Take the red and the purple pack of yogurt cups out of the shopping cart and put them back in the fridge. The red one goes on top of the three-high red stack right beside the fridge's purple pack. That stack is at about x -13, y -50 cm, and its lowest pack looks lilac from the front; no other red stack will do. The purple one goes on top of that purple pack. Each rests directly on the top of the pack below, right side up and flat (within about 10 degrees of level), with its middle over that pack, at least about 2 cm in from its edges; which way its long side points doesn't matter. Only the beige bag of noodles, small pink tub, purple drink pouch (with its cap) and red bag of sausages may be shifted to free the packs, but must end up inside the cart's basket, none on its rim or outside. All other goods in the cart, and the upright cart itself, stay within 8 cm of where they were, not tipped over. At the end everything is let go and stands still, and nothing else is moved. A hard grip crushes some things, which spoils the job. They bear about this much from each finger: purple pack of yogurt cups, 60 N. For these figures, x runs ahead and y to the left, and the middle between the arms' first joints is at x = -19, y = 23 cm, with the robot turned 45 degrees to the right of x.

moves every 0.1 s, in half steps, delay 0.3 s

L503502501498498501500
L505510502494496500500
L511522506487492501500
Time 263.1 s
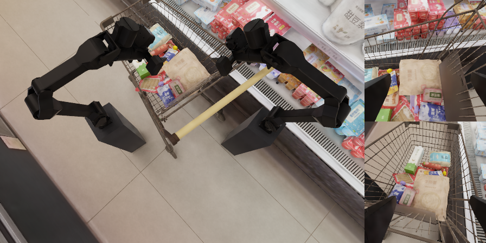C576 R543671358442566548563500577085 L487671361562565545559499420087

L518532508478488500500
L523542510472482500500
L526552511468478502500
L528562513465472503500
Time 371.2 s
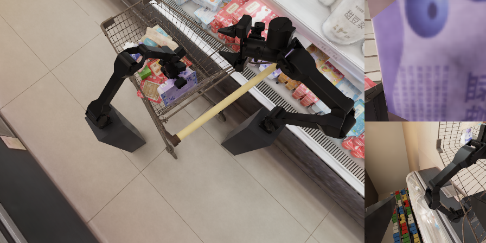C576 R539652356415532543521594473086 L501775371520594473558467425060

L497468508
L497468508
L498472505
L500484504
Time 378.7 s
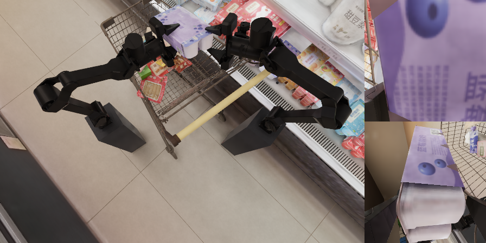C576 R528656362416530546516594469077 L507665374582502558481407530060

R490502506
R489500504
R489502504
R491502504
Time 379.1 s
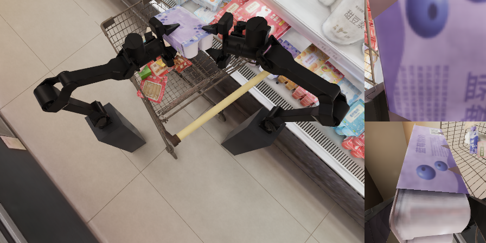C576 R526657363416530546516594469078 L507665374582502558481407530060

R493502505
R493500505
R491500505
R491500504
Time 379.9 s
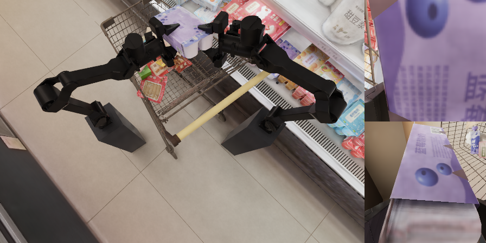C576 R522658365416530546517594469078 L507665374582502558481407530060

R494500502
R496498501501500502490
R498500501501498502490
R498500501498498501484
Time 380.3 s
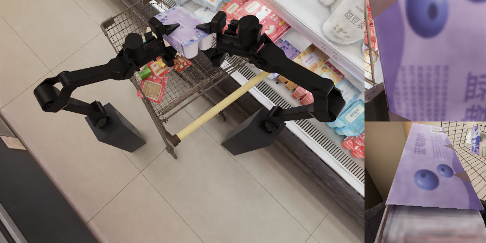C576 R521658366416530546517594469078 L507665374582502558481407530060

R500502500498500501495
R500498500500500500494
hold
hold
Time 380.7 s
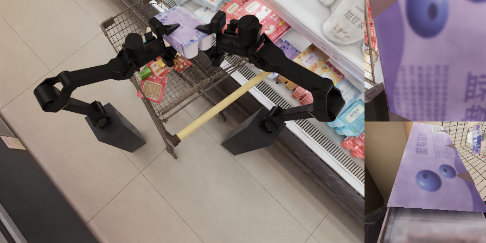C576 R521658366416529546516594469064 L507665374582502558481407530060

hold
R499500498500500500490
R500500500500500500490
R501502502500500500481
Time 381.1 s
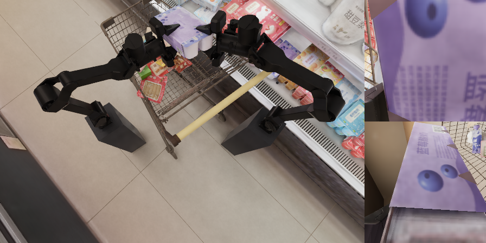C576 R521658366416529546516594469062 L507665374582502557481407530060

R500500500500500500481
R500502500500500500481
R499500498500500500490
R500502500500500500490
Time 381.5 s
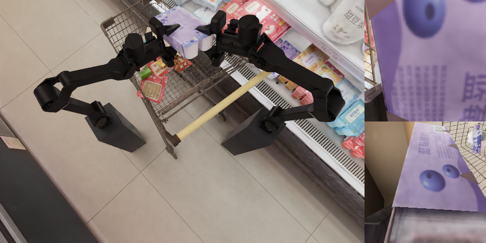C576 R521658366416529546516594469059 L507665374582502557481406530059

R500502500500500500490
hold
hold
hold
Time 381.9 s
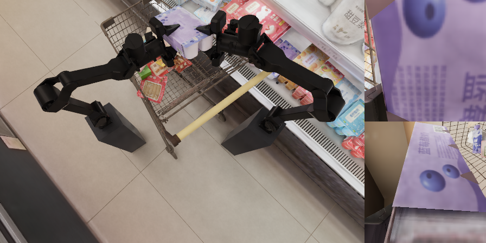C576 R521658366416529546515594469058 L507665374582502557481406530059

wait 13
R500488500 L501510502498500501528
R502474499503500501490 L503520501499500503529
R502480499 L491516493499500503519
R500482500 L483516483
R500482500504500505490 L478518483
R502482499504500505490 L477518485
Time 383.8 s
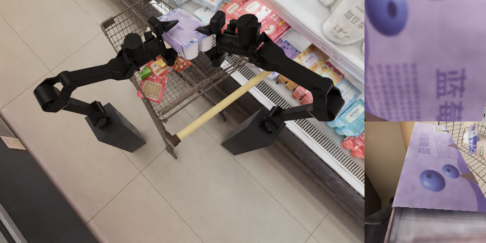C576 R521659366417532545518593467059 L507663374582499558479407529088

R502482499 L479518485
R503482501 L482518486
R500486500 L485520489
R499490498 L486520491
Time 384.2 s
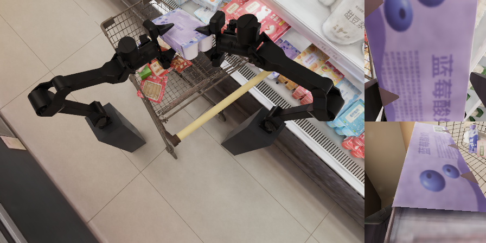C576 R521659366416532545518593467059 L502663371582499558479407529086

R499494498 L487520490
L489520489
L490520491
L491518493
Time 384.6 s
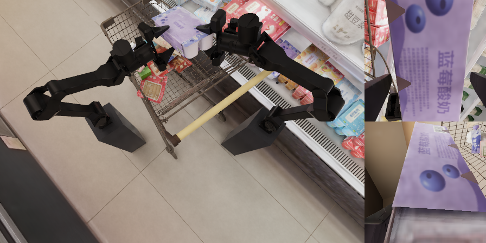C576 R521657366416530545517593468059 L499663368582499558479407528086

L492518495
L493518494
L494520496
L494520496
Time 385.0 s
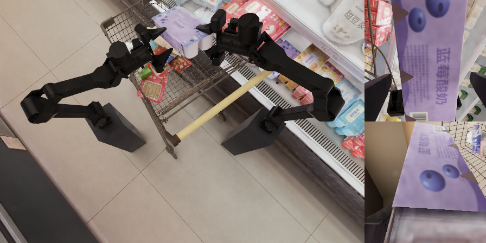C576 R521657366416530545516593468059 L496662367582499558479407528086

L494518496
L494518496
L496520495
L496520495
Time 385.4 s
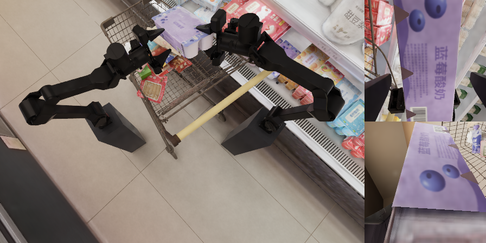C576 R521657366416530545516593468059 L495662365582499558479407528086

L496520495
L494518496
L494520496495500504500
L496518495
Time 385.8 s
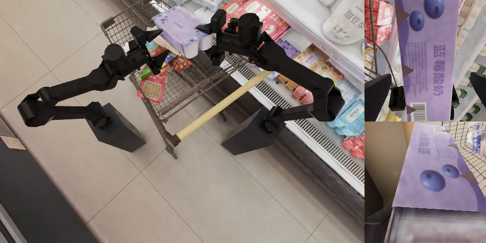C576 R521657366416530545516593468059 L493662364582499558479407528086

L499520496
L500520500
L503518501
L503518501
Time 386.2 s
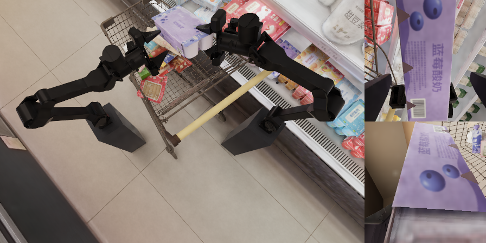C576 R521657366416530545516593468059 L492662363582499558478407528086

L503518501
L503520501
L503514501
L500508500
hold
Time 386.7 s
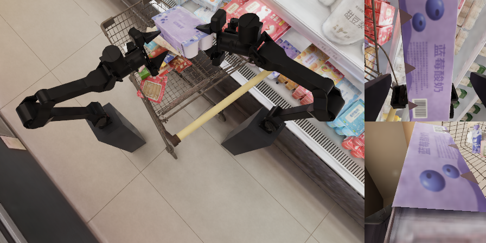C576 R521657366416530546516593468059 L492663363582500558479407529086

hold
hold
hold
hold
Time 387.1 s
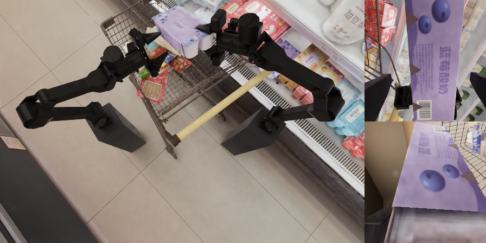C576 R521657366416530546516593468059 L492664363582501558480407530086

hold
R512496508500504500490
R542488525498514501490
R585480548497530499490
R629470561497544499490
R668466561497554499490
R694466547497562497490
R711466523497568497490
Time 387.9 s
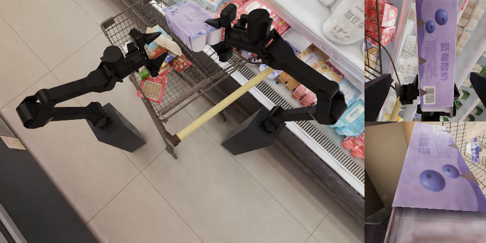C576 R532654372423531556513593466059 L492664363582501558480407530086

R717472495495570498490
R710480465496572500490
R691486439496570500490
R664494419496564500490
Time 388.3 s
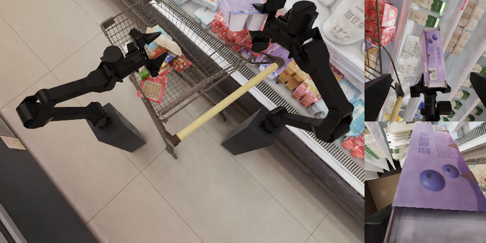C576 R572646380455533583498593463059 L492664363582501558480407530086

R634502414496558500490
R599506418496548500490
R567508435497536499490
R539506461498522501490
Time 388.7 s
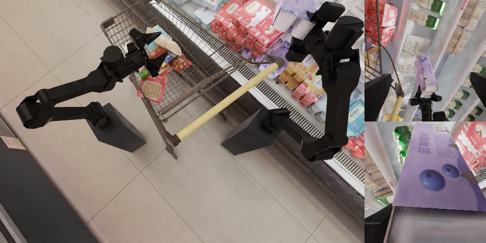C576 R609642367498534594482592466059 L492664363582501558480407530086

R514504486498508501490
R504504500
R499504503
R501504502
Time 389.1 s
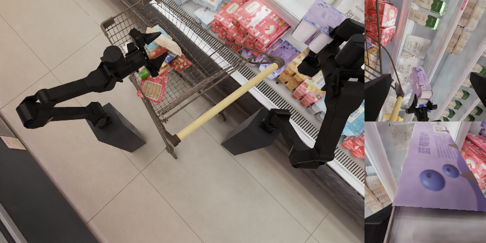C576 R621642355519535592475592470059 L492664363582501558480407530086

R501504502
R501504502
R499502503
hold
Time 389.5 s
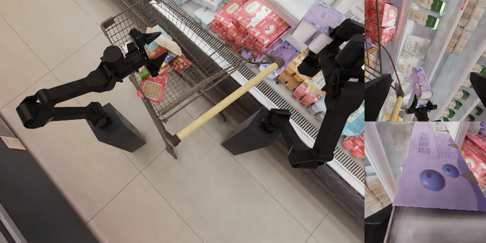C576 R621642355518535592474592470059 L492664363582501558480407530086

hold
R501512508497500499490
R508548531487500499490
R515600554473500498490
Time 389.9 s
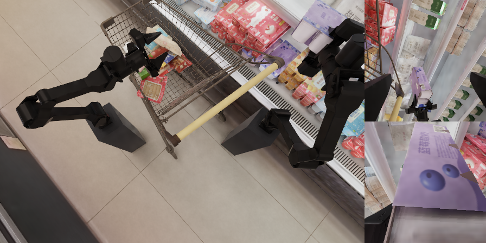C576 R621642355518536592475592469059 L492664363582501558480407530086

R524646566463500499490
R526680561456498502490
R529696540455498505490
R524696518455496507490
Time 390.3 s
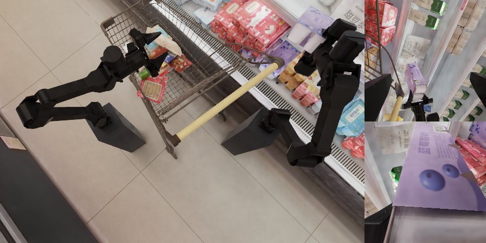C576 R623656362519546587475588459059 L492664363582501558480407530086

R516678498461496509490
R511640485471498507490
R503586486483500505490
R500534494493500503490
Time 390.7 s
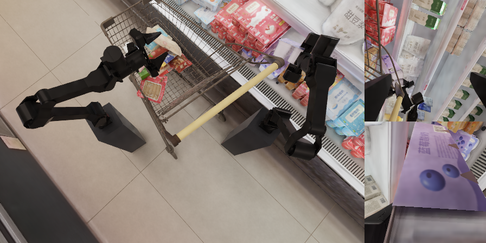C576 R629694368515571569472570434059 L492664363582501558480407530086

R500506500
R500500500
hold
hold
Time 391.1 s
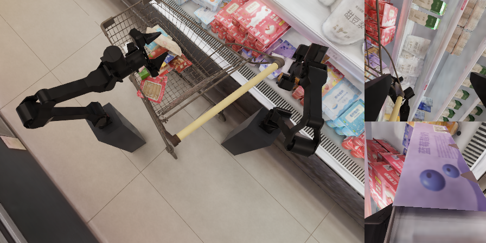C576 R629709366512578561470561427059 L492664363582501558480407530086

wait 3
R501502504
R505504513504502500490
R512504525508504499490
R517508538513504499490
